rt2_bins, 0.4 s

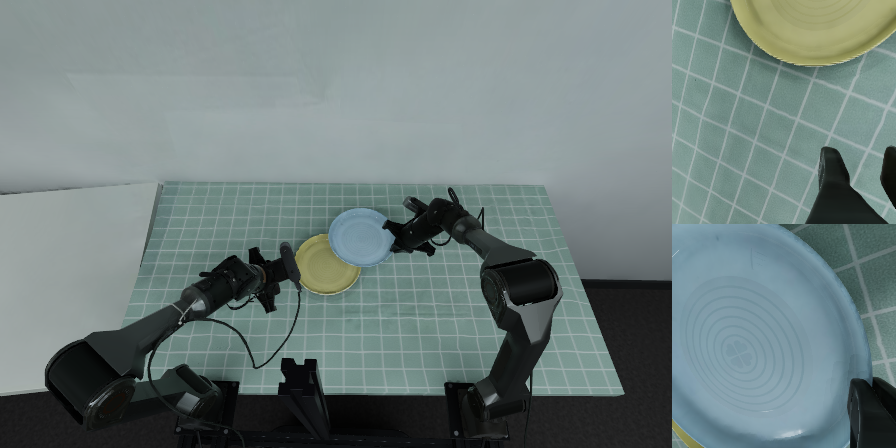R 370 -135 71, 14 35 -93, -34 -86 -38, 2. L 248 169 117, 40 -10 -91, -88 -32 -35, 28. Camera -113 3 920, 55 2 -84, 3 -100 -1

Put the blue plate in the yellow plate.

0 110 181 127 128 127 164 255 127 127 128 129 127 127 183
